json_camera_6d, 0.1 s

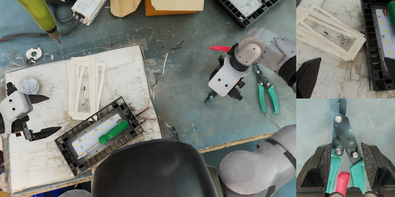R 191 -34 637, -22 45 87, -75 -65 14, 35. L -239 36 575, 68 -14 72, 48 83 -29, 82. Camera 663, 0 -21 -98
{"right": {"position": [0.191, -0.034, 0.637], "rotation": [-0.622, 0.618, -0.481, -0.751, -0.646, 0.140], "gripper": 0.035}, "left": {"position": [-0.239, 0.036, 0.575], "rotation": [0.558, -0.542, -0.628, 0.478, 0.829, -0.291], "gripper": 0.082}}

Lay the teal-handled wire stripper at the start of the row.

{"right": {"position": [0.190, -0.035, 0.637], "rotation": [-0.621, 0.616, -0.485, -0.750, -0.646, 0.139], "gripper": 0.000}, "left": {"position": [-0.239, 0.036, 0.575], "rotation": [0.557, -0.541, -0.630, 0.477, 0.830, -0.290], "gripper": 0.082}}
